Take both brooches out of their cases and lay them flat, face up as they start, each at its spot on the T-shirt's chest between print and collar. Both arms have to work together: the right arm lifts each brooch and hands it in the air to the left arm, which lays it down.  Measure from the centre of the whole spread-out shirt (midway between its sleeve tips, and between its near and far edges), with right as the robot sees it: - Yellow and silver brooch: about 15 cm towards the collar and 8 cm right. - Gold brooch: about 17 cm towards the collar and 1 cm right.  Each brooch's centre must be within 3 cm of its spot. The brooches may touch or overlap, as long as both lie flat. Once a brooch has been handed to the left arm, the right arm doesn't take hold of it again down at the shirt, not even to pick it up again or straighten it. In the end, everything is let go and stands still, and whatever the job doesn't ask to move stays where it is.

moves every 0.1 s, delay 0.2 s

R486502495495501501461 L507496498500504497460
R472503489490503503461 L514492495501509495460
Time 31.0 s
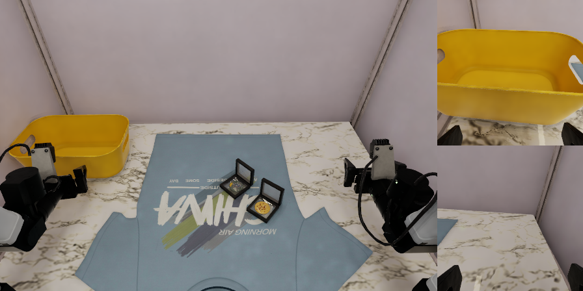C540 R601631384506506600599487495095 L393638380487523596599497514095

R460503485486504504474 L521487493502513492460
R474502487489505504500 L518486495503512493480
R482510488486509504500 L519486495502513492486
R482515489483511503500 L521489494501514491500
R469510486482510504500 L524487492501516490500
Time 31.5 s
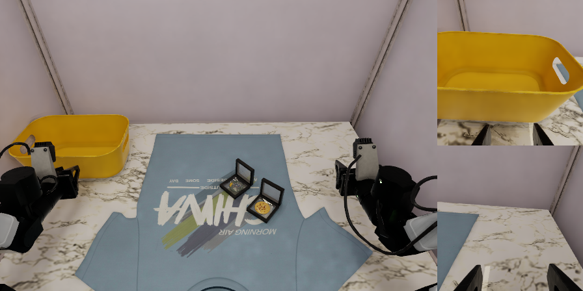C540 R587630380503515599599489498057 L397635379497522597600492505038

R477502489488508504500 L520488494502513492500
R482504488487510504500 L521489493501513491500
R482510485485511503500 L522490492500514491500
R471507482483510504500 L525487491501516490500
R478502487488508503500 L519487493501513492500
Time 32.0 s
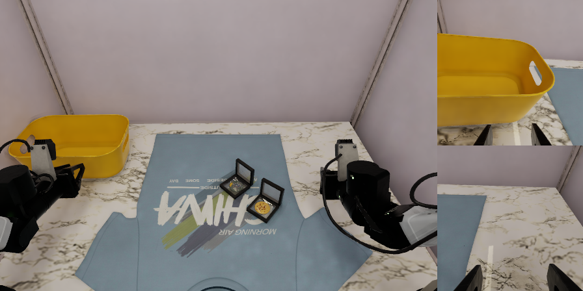C540 R576634376507533594600492495057 L404632377512521597598484491036

R482506486487510502500 L520489493500513492500
R482513483484511501500 L521489492498513491500
R471512480482510502500 L523486491498515491500
R478506484488508502500 L518486494499512492500
R483507483487510501500 L519485495498512493500
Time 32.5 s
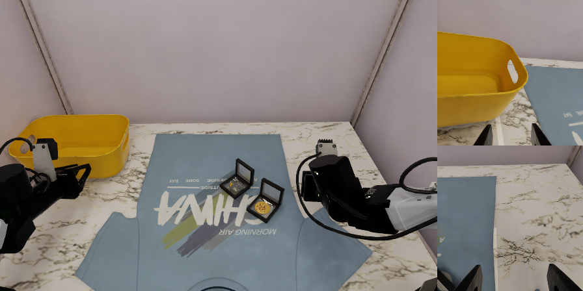C540 R562634371509548587600496492057 L410629375528520594594475478036

R483509481486510500500 L519484497496512492500
R472507481484510501500 L522480497496514492500
R479503484489508501500 L518478499498511493500
R482505482487508501500 L518481498496511493500
R481508480485508501500 L519484496493512493500
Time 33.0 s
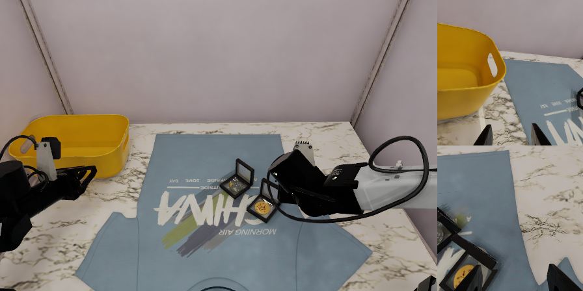C540 R548636366511562578599499487057 L416628372541523589588465468036

R468507478483507502500 L522482496492513493500
R475506481487505501500 L518481497495511494500
R478511481485506501500 L520483495492512494500
R480515482484507501500 L523485492489514493500
R478513485485506501500 L523483493490514493500
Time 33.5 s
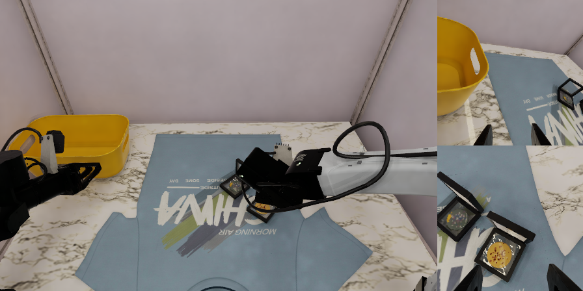C540 R536637361512573567598500481057 L420625371550527582582457464036

R486524492489504500500 L525481492490515493500
R499533500492502499500 L526484490488515493500
R506537508494502498500 L526484490488515493500
R506529507496501499500 L529484488486517492500
R505517506 L531486487483519491500
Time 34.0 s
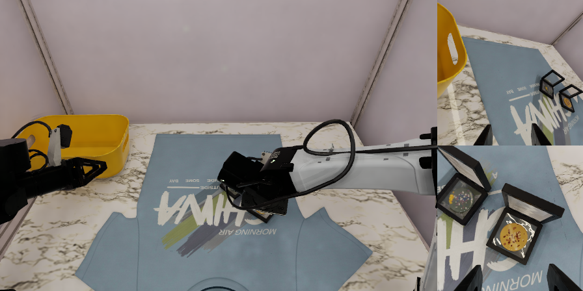C540 R529645358514581557597500477057 L426622369562534571575447460036

R502506503 L532487486481519490500
R501502501 L530486485482518490500
R503502500 L526488485485516491500
R504503500 L520489487489513493500
R505503500 L517489489491511494500
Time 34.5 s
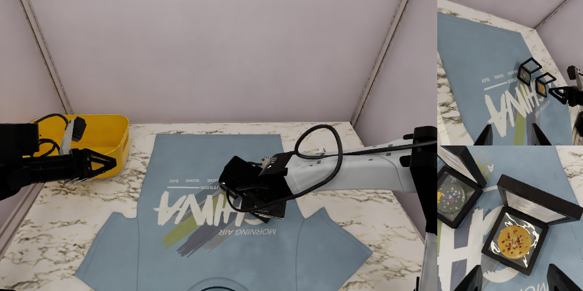C540 R529650360513582555597500476057 L434619367575540553563433460036

R505503500 L516487490493510494500
R504502500 L517485491494511494500
R503502499 L517484492494511494500
R502501499 L517485492494511494500
R501501499 L516485492495510494500
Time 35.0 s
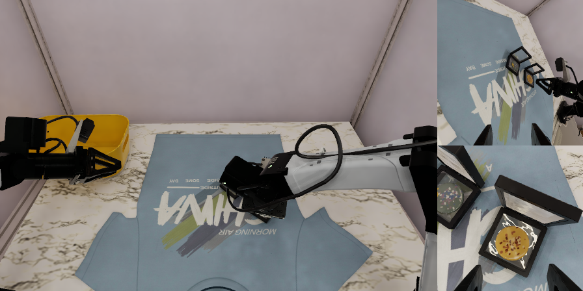C540 R530650360514583555597499476057 L438619365581541542556426464036

L513486493497509495500
L510486494499507496500
L508486496500506497500
L507487496501505497500
L507486497502505497500
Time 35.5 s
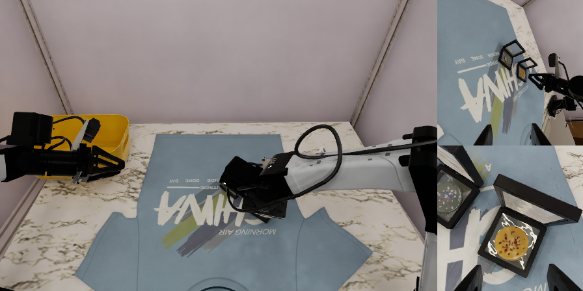C540 R530651360514583554597499476057 L441619363584542535553422466036

L507487497502505497500
L507488498502505497500
L505492498502504498500
L502497498
hold
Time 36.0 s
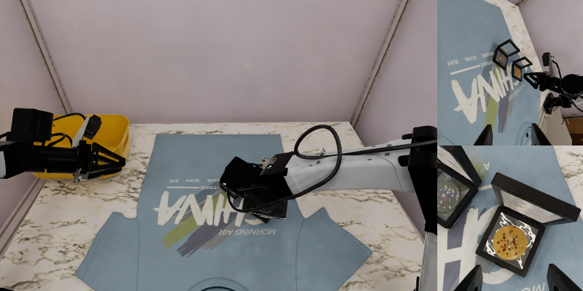C540 R530651360515583554597498476057 L442616363586539532550421464036

hold
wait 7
R500505507
R501510513
R501515519
R501515521
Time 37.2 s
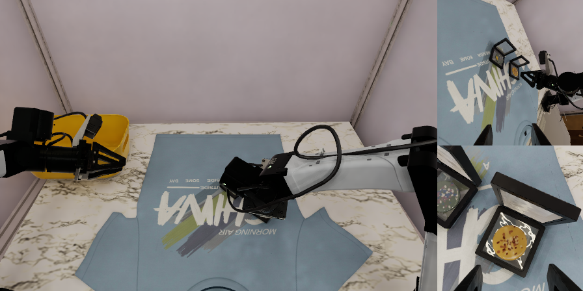C540 R530651360515583554597497476057 L443615362587538531548421462036

R498511518
R496508512
R495508507
R495509504
R497511503
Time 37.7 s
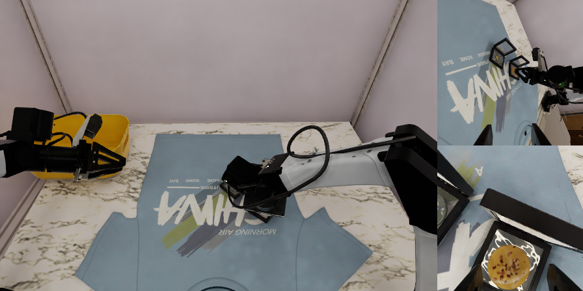C540 R532656366517583553597497475057 L443615362587538531548421462036

R499511501
R501512500
R501510500
R501509500
R501508500
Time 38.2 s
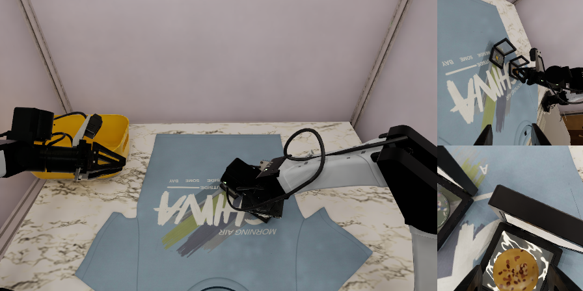C540 R530659366516583554597498475057 L443615362587538531548421462036

R501507500
R502508500
R501508500
R502507499
R502506499
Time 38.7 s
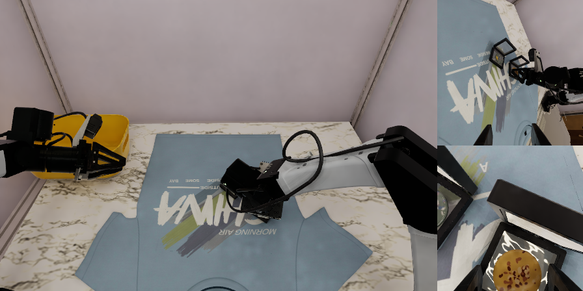C540 R530660367515582554597498475057 L443615362587538531548421462036

R502505499
R502505499
R502505500
R501504500
R501503499
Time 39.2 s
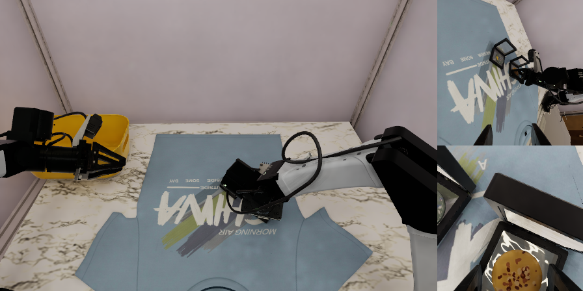C540 R530661366515583554597498475057 L443615362587538531548421462036

R502502499
R502502499
R502502499
R502501499
R502501499
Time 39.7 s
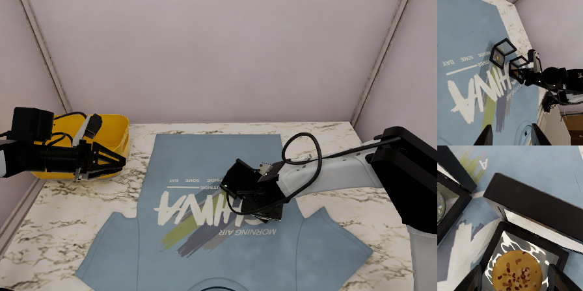C540 R530661367514582555597499476057 L443615362587538531548421462036

R502501498
R502501498499501499480
R502501498499501499480
R502502498499501499486
R503502497499501499494
